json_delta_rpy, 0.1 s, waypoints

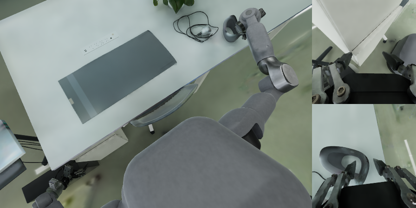R 415 -877 68, 18 -53 -83, -98 -4 -19, 55. L 342 460 -218, 42 -58 -70, -78 -62 5, 88. Camera 96 19 915, 26 -17 -95, -56 -83 0

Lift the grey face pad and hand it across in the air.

{"right": {"position": {"x": 0.2, "y": 0.4, "z": -0.5}, "rotation": {"roll": 0.0, "pitch": -0.1, "yaw": 0.4}, "grip": 0.17}, "left": {"position": {"x": -2.6, "y": -1.5, "z": 0.0}, "rotation": {"roll": -0.1, "pitch": 0.0, "yaw": -0.2}}}
